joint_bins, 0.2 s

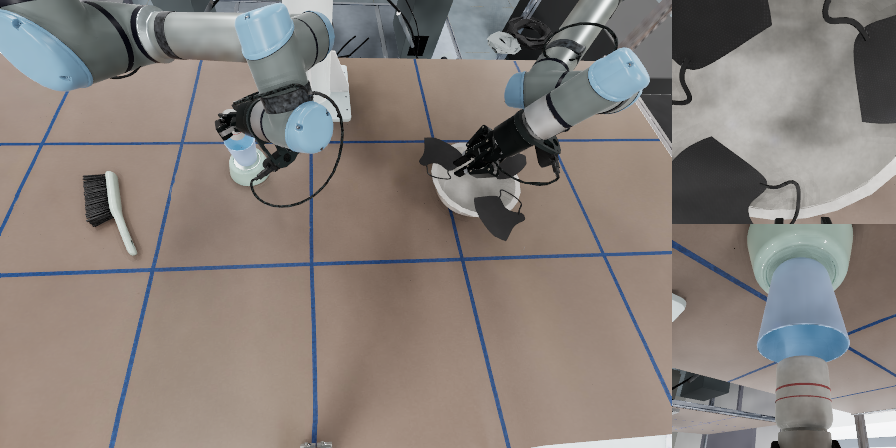R joints 31 -30 81 -167 120 -9, 300 -183 216, -62 -60 -50, 70 -72 -1, 36. L joints -50 -93 -101 -136 -139 -148, 408 366 141, -8 -41 -91, 98 -18 0, 29. Camera 803 5 703, -41 7 -91, 6 100 5

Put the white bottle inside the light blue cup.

126 127 119 139 129 130 1 128 128 128 128 128 128 86
